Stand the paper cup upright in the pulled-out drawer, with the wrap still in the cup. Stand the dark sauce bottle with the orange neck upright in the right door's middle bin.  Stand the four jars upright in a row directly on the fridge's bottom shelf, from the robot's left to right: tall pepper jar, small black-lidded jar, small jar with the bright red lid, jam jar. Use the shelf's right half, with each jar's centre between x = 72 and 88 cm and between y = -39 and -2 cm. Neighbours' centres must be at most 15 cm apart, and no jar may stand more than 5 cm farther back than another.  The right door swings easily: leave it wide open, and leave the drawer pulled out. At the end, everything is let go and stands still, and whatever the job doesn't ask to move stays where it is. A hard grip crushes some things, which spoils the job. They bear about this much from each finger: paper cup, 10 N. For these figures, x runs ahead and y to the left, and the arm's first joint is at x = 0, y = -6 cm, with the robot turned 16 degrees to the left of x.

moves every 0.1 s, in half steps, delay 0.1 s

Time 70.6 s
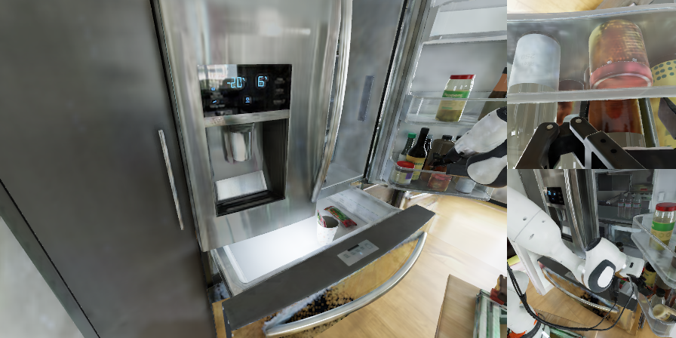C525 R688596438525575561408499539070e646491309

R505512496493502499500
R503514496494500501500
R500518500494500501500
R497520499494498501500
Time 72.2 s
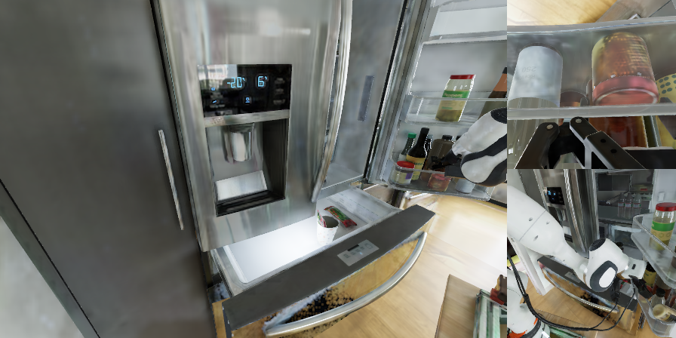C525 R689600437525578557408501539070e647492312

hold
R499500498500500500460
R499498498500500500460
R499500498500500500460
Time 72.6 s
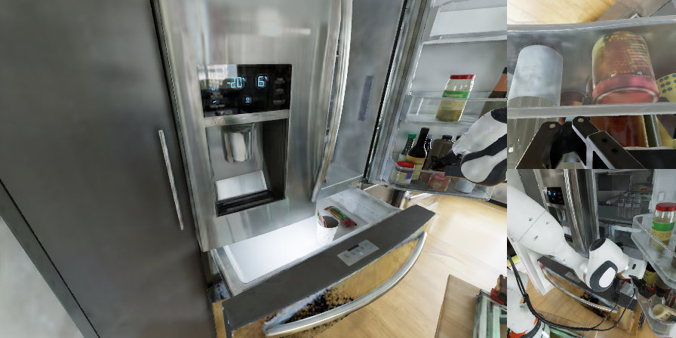C525 R689599438526578557408501539059e647492312

R498500496500500500460
R495488498504500498460
R493474499508500498460
R491450500512500497490
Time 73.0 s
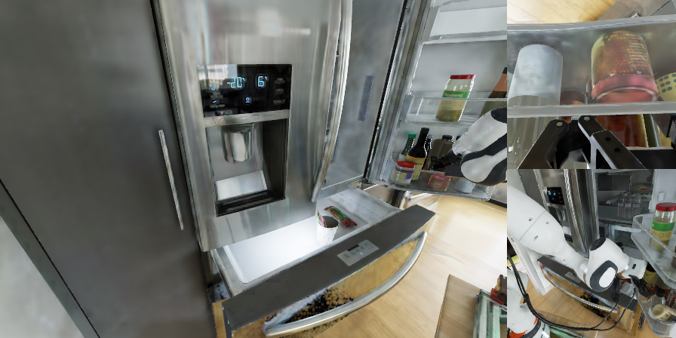C525 R688599438526578558408501539058e647491311

R490426498513500496490
R488400495518500496490
R486382489522500494490
R481376476525500492490
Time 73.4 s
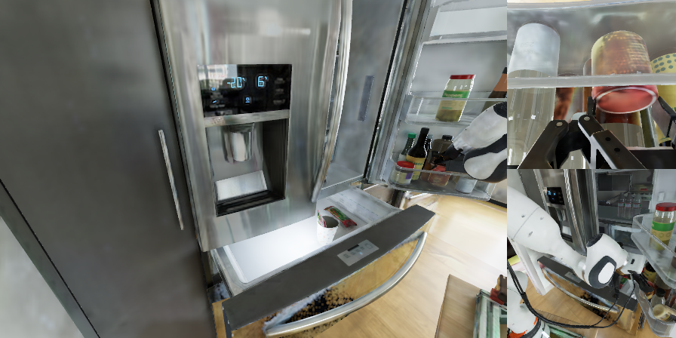C525 R688589439527573562408501539058e644491306

R478372464529502490490
R464386440524502490490
R452398419521502492490
R441428402510500497490
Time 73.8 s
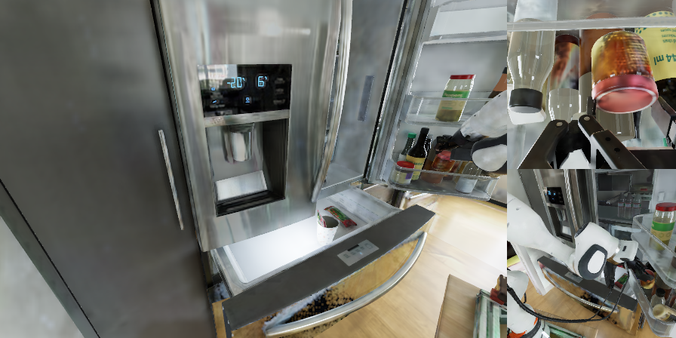C525 R684573435530565570408501539058e639490293

R437450393503500501490
R445468405499502503490
R455476422499500503490
R472482447
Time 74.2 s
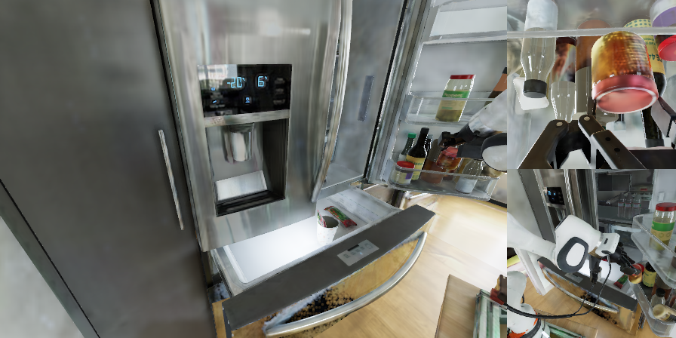C525 R676568423530566569408501540058e636492276

R487488469
R494490483
R498492492
R497490495
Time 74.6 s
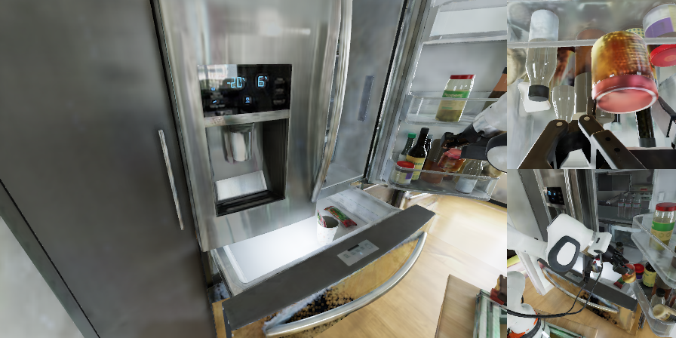C525 R675568420530567568408500540058e635494270

R498488496
R498488496
R498492496
R498496496
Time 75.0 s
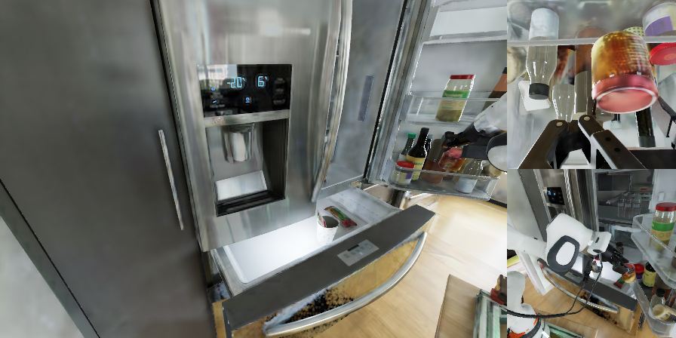C525 R675567420530566569408500539058e635495269

hold
hold
hold
hold
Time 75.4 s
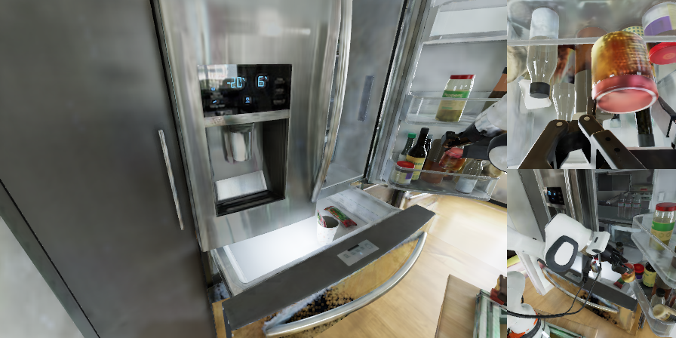C525 R674567419530566569408500539058e635495268

hold
R483498511500496500490
R468496520498492501490
R432492538498486501490
R406488555497480499490
R378492579495474498490
R360500600493470499490
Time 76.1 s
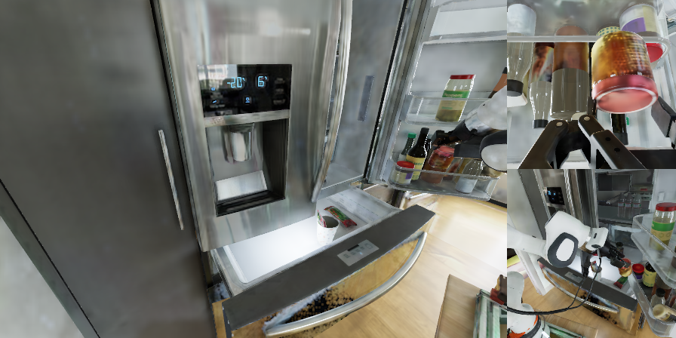C525 R662565423522566572404500530058e637494271

R354522620490470498490
R355544635488472499490
R370574648485478501490
R381596658486482503490
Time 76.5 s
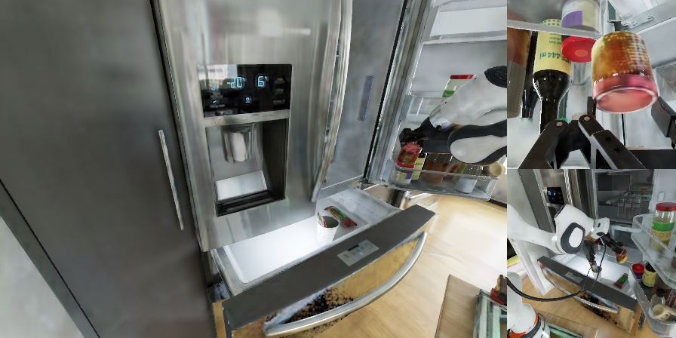C525 R640568437512569572401502514058e639491285

R394614665485488505490
R402626668487490504490
R412630672487492506490
R422628674489494505490
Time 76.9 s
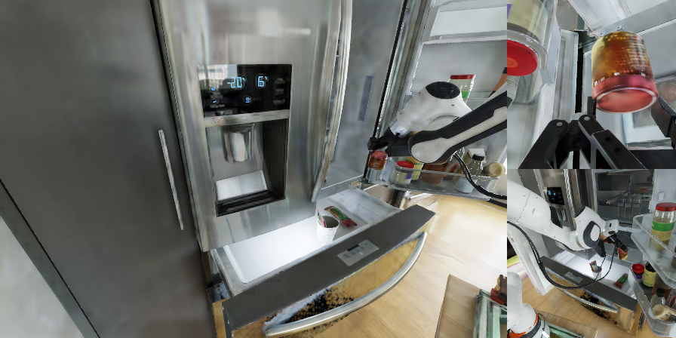C525 R624584455506575566400503506058e638492311

R441612671492496506490
R454598670495498504490
R471580668
R483568666
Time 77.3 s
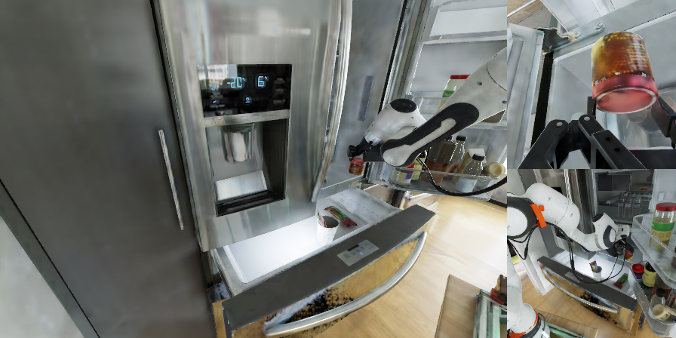C525 R616598475502578563400500504058e638501335

R493558650
R496550633
R497548599
R496546573
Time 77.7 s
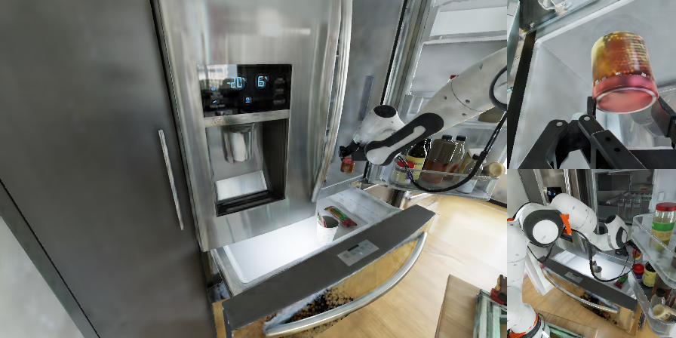C525 R616605493503577563400501503058e638510350

R496544546
R497544530
R499534521
R500526518
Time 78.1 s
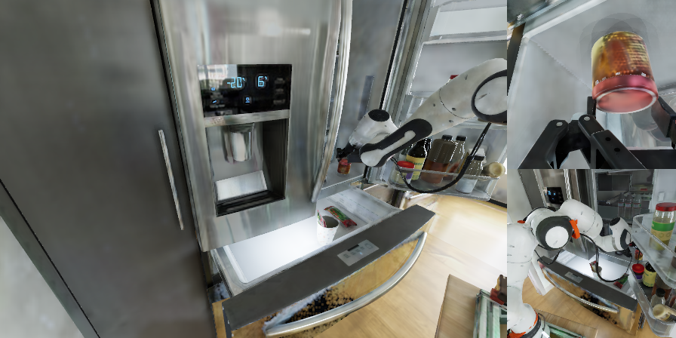C525 R615609497503578563400501503058e638515355

R503518516
R503514514
R504514513
R503516512
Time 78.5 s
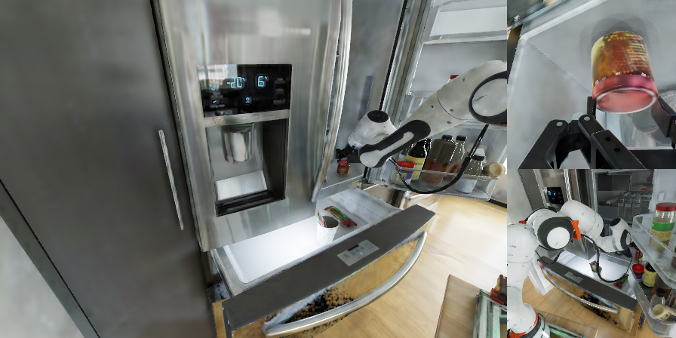C525 R615609497503577563400501503058e638516356

R503516512
R502512508
R501506506
hold
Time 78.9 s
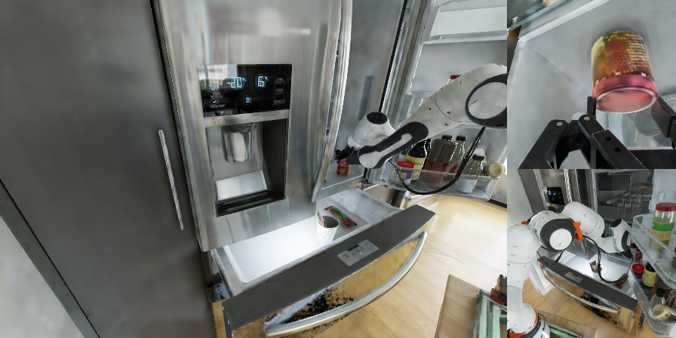C525 R616611499503578563400501504058e638517357

hold
hold
R500500496
R500500496
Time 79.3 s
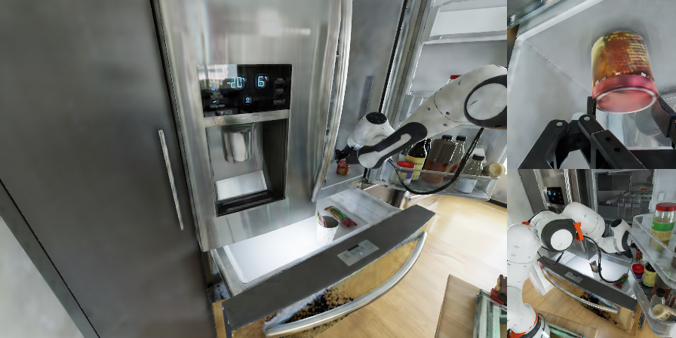C525 R615611499503578563400500504058e638518357

R501500497
R503500496
R503500496
R503500496
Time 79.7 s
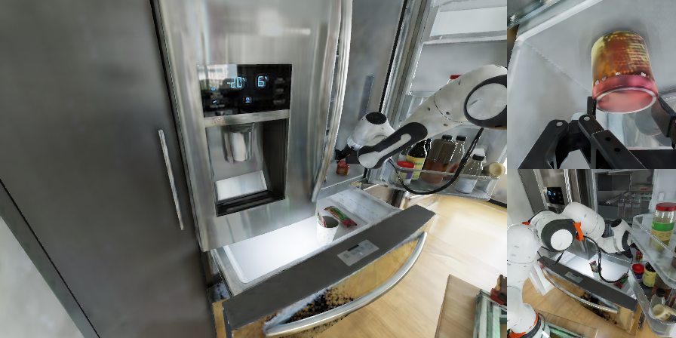C525 R615611499503578563400500504058e638518357

R503500496
R503500496
R503500496
R503500496
R503500496
R503500496
R503500496
R500500496497500499514
R500500496497500499512
R500498496497498499512
R498498496500498500506
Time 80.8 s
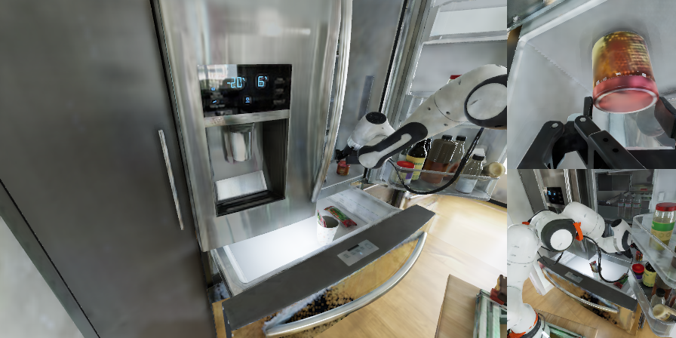C525 R616611499504578563400501505071e638517357

R496484487
R495470476
R494450456
R495436440498502501500
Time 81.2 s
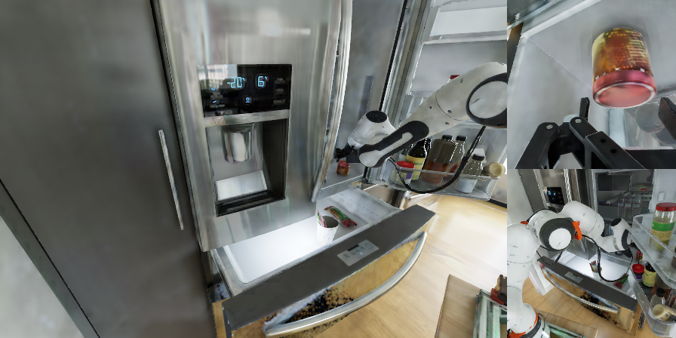C525 R616608498504577563400501504071e638515354

R496430409498510501500
R495430385498520501500
R501432346500534500500
R508430320502546499500
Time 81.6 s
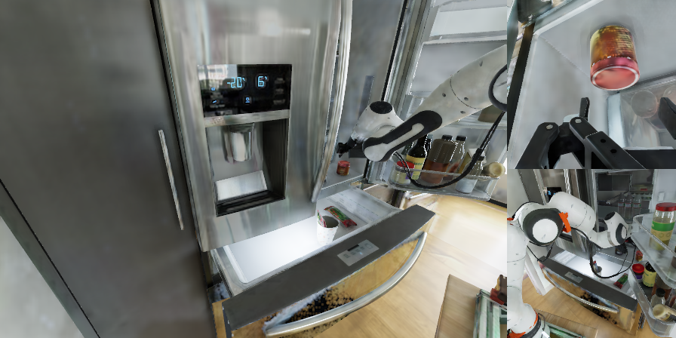C525 R615598486509577563401502511071e637505342

R538424308504560500500
R563418305509568500500
R592416315513574498500
R608418325517576498500
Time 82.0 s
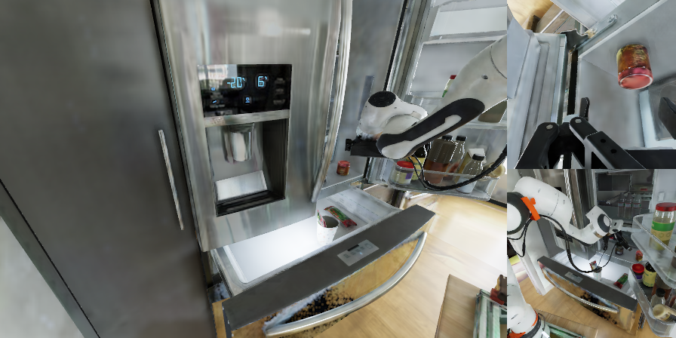C525 R622586461531575559410504543071e635495321

R617442361516574497500
R619466393514572497500
R611506450511566499500
R603536497509562500500
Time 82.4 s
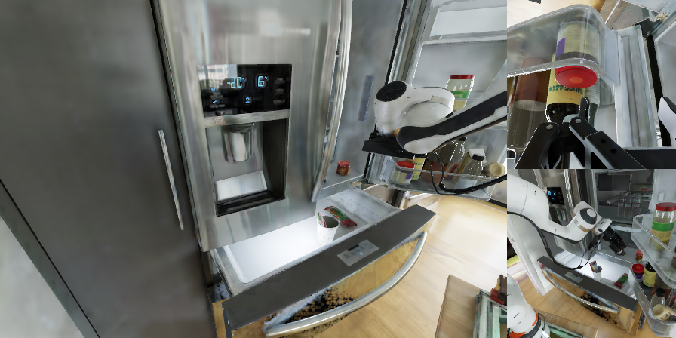C525 R642577442555569547434502575071e638491307

R593552530504550500500
R582558554503542501500
R565554564502528499500
R554548565502518499500
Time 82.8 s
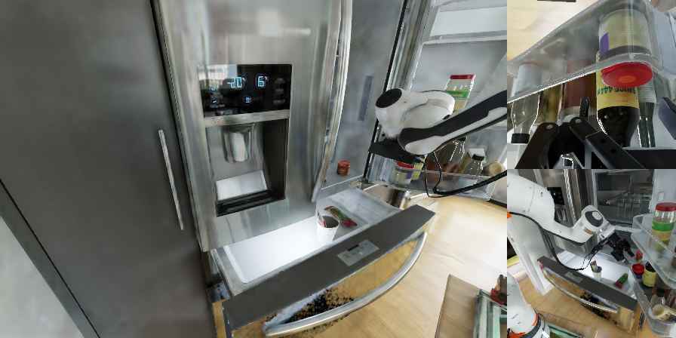C525 R657584443565569533454501589071e638492312

R541538560502510499500
R533532553
R517522545
R505516538
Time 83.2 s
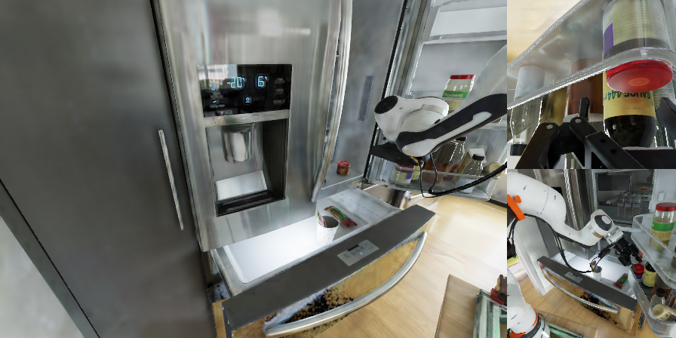C525 R664588446568568529459502591071e637493319

R494512534
R491510531502496504500
R490510529502496504500
R490510529502496504500
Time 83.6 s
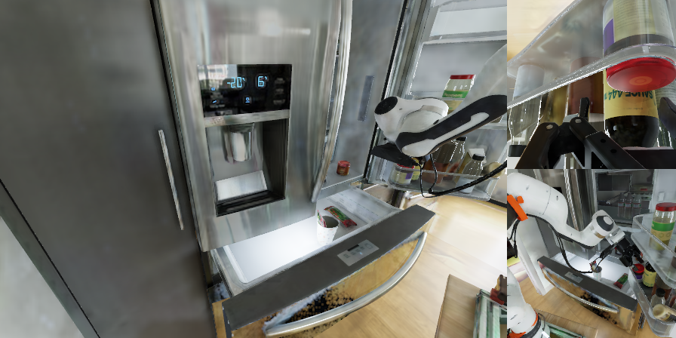C525 R664588447568567529459502591071e637494321

R491512527502496504500
R494510519
R496506511
R500502504
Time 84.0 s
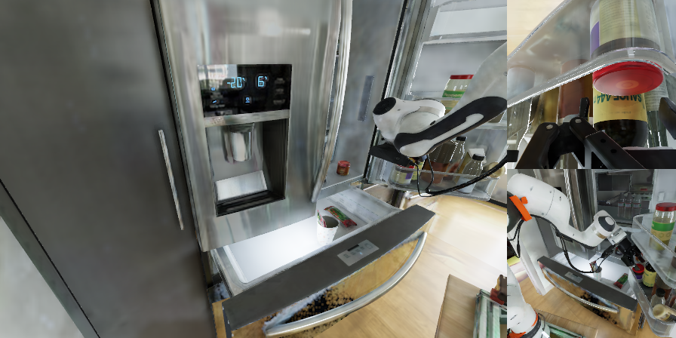C525 R663589451566568531457501591071e637494323

hold
R498498496
R498498496
R498498496
R498498496
R498498496
R498498496
R498498496
R498498496
R498498496
R498498496
R500498496
R500498496
R500500496
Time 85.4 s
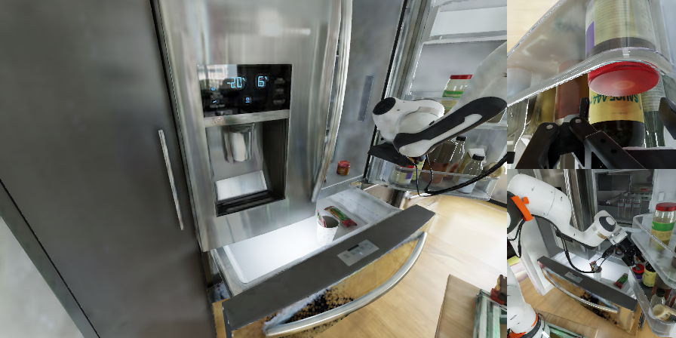C525 R663589451566568531457500590071e637495323

R500502496
R500502496
R500502496
R505510496
R508516498
R509520500
R510522502501500497500
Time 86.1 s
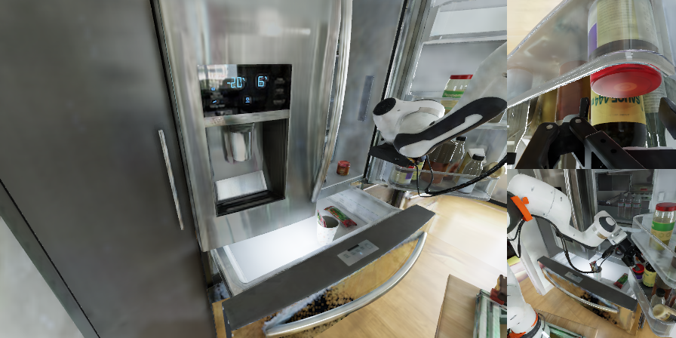C525 R663590451566568531457501590071e637495323

R507524505
R506524508
R503522510503498501500
R500522509
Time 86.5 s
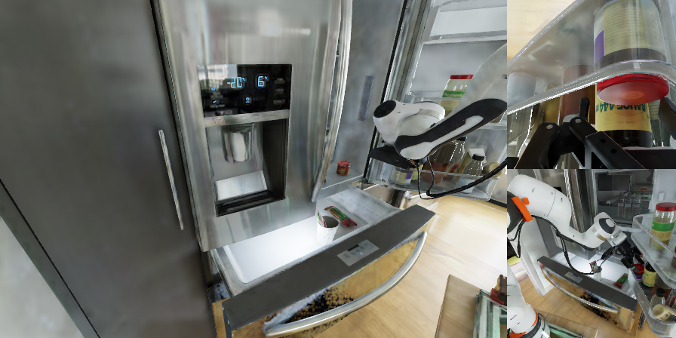C525 R664592450566569530457502590071e637495323

R495522507502500504500
R490522503
R490522503
R490522503
R490522503
R490522503
R492522502
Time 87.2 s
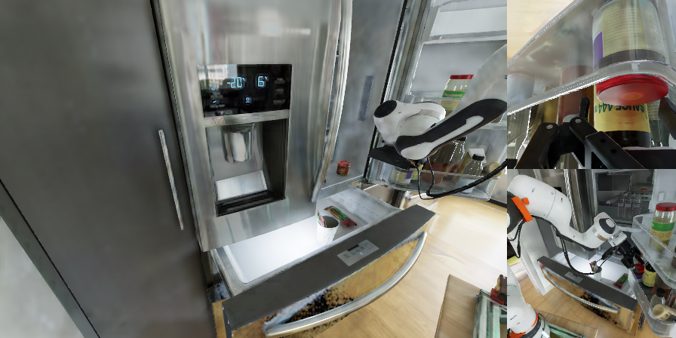C525 R663592450566569531457501590071e637495323

R492520502
R494520501
R494520501
R495508504
R497498508
R501498511501500497500
R502500513
R503504512
R504510513
R502514513
R499520512
R493520508500500500500
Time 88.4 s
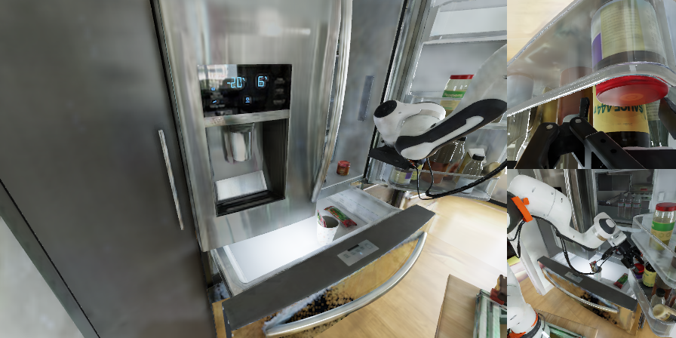C525 R663592450565569531457500590071e637495323

R489520505498500501500
R489520505
R489520505
R489520505
R491520504
R491520504
R491520504
R491520504
R491520504
R495510507
R497500508499500498500
R501492511
R503484512
R503486512
R503486512
R503486512
R503486512
R503486512
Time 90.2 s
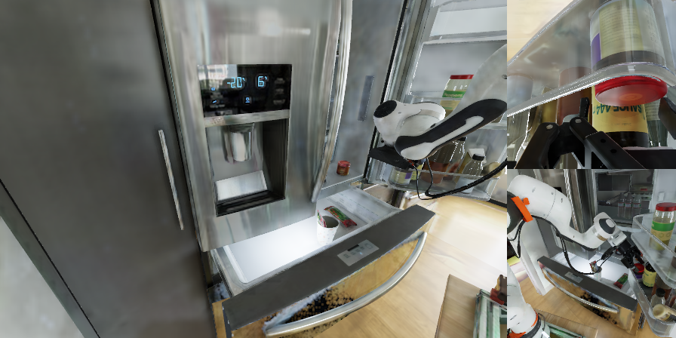C525 R663592450565569531457500590071e637495323

R503488510
R504492507
R504496505
R504500500
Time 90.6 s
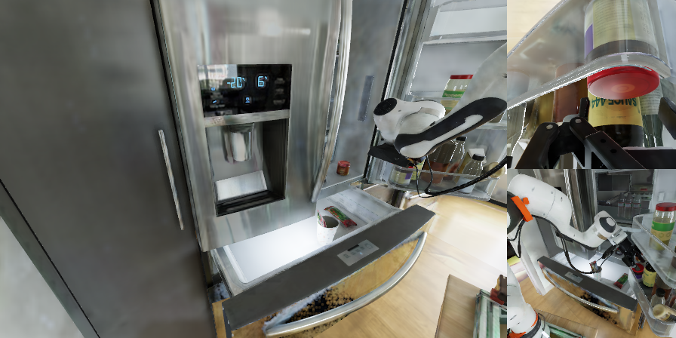C525 R663590452565569532456499590071e637495323

hold
hold
hold
hold
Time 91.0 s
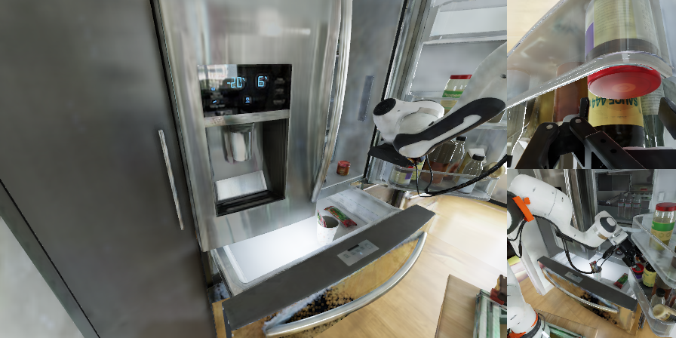C525 R663590452566569531457501590071e637495324

hold
hold
R501502497501504497500
R502508495501508497500
R500512496502508499500
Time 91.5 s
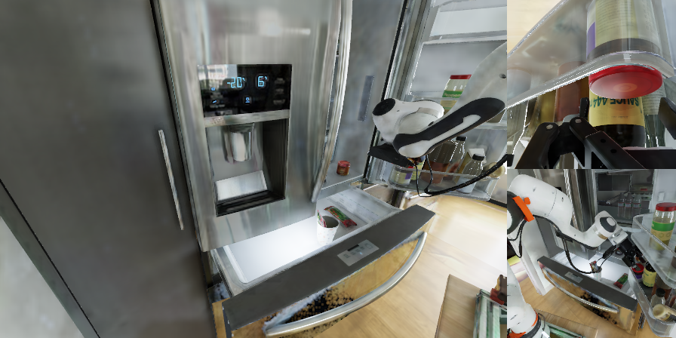C525 R664590451567568530458502591071e637495324

R497518499503506501500
R497520499
R497520499
R493516499
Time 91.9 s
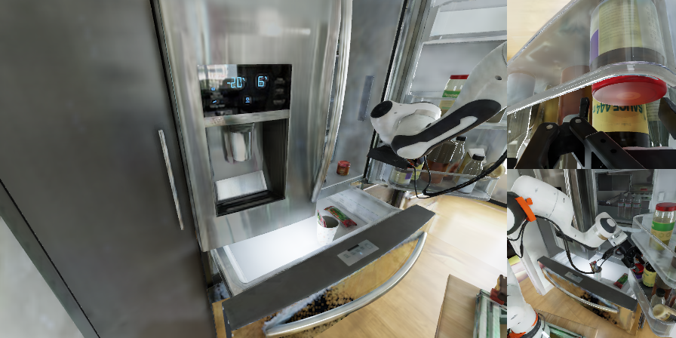C525 R664593451567568528459502591071e636496325

R490514498
R487508495504502503500
R484506494503502505500
R488504495
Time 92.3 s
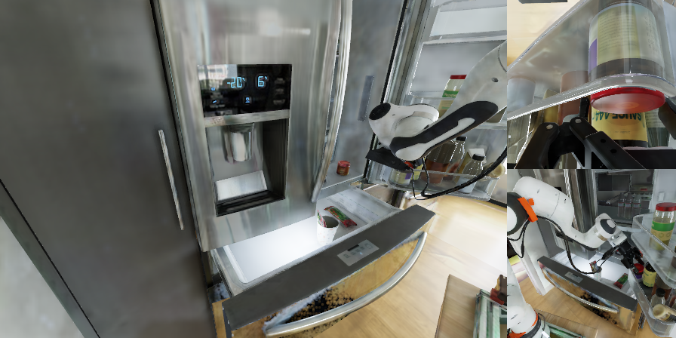C525 R662594451567569528460502591071e636496326

R488504495
R488504495
R491502495
R491502495
R491502495
R491502495
R491502495
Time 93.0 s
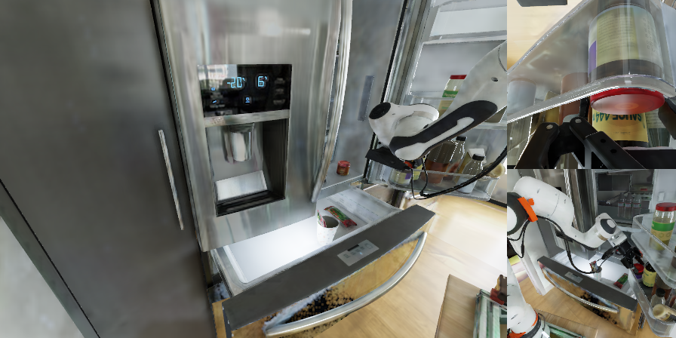C525 R662594450567569527461502592071e636496326

R491502495
R491502495
R491502495501498502460
R491502495500498500460
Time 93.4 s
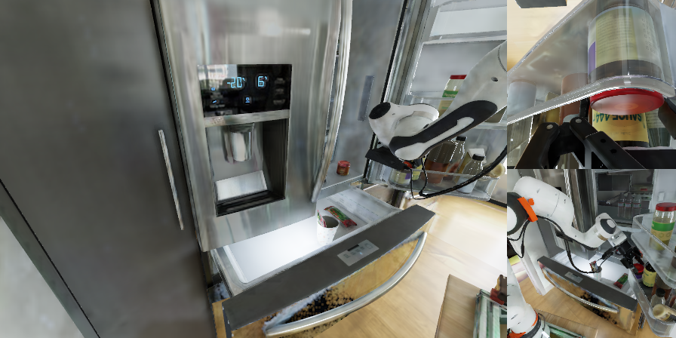C525 R662594450567569527461501592067e636496326

R494502496500498500460
R498502496500498500460
R498488496500498500460
R498476496500498500460
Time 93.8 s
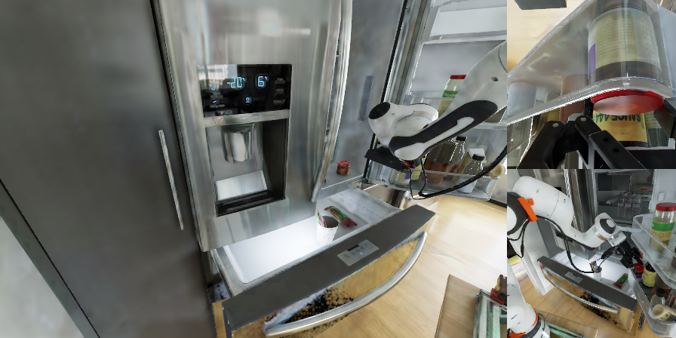C525 R661594450566569528461501592063e636496325

R497454499501498497490
R497432499502498495490
R496408500505498488490
R493390499506498484490
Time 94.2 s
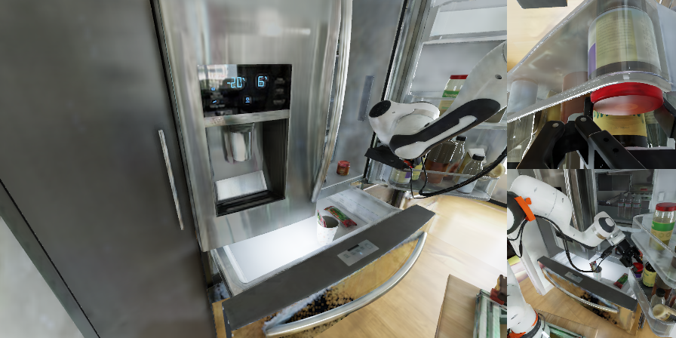C525 R661591449567569528461500592063e636495323

R485378496510498475490
R477374494511498468490
R471372485514498464490
R466374481515500466490
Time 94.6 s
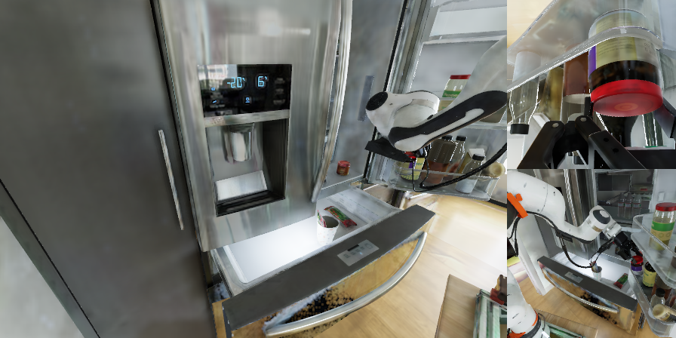C525 R658577448574560531460501592063e636493318

R453394458511500477490
R442414437506500490490
R442436426504500498490
R453450418499504503490
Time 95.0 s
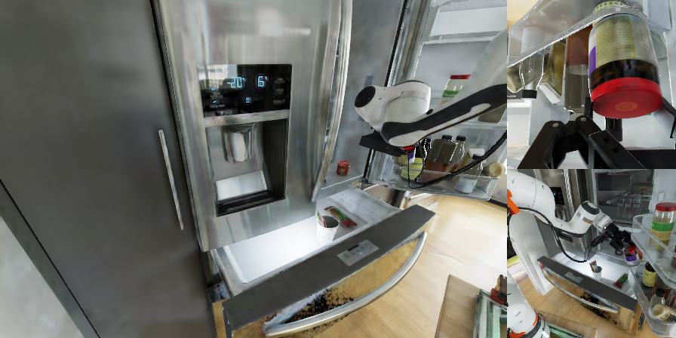C525 R647567441576554535458501591063e635492311

R476458432
R491464449501504502490
R506468471
R515472486
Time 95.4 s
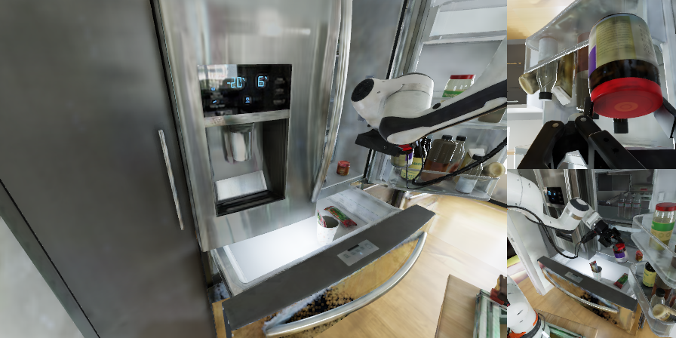C525 R640565433575557534458500591063e636490304

R520472495500506496490
R520474499500506496490
R518474500500504496490
R519474502
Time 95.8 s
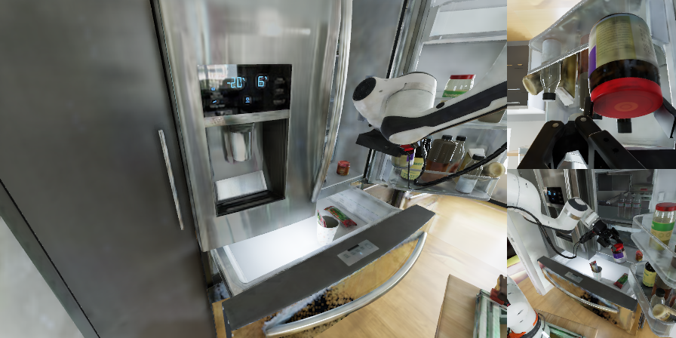C525 R641565431575557534459500591063e637490303

R515474504
R512478507
R509484509
R506490508
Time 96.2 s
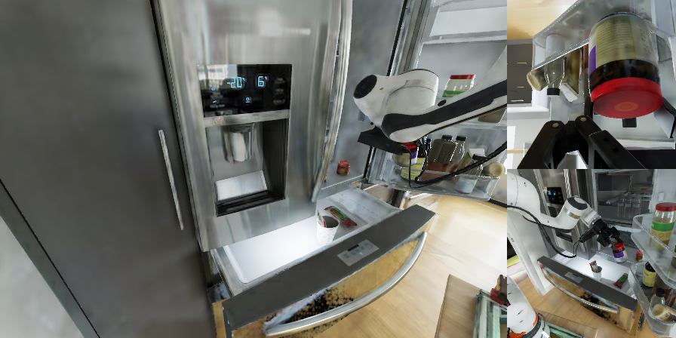C525 R642562431576556533461500592063e637490302

R503496505
R500500504
R500502504
R500502504
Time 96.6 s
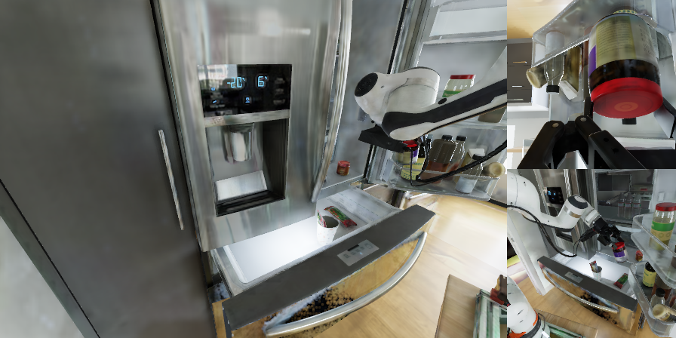C525 R643561431576556533460501592063e637490302

R497504508498496501490
R495506512495492504490
R485512520492482511490
R478518528488472517490
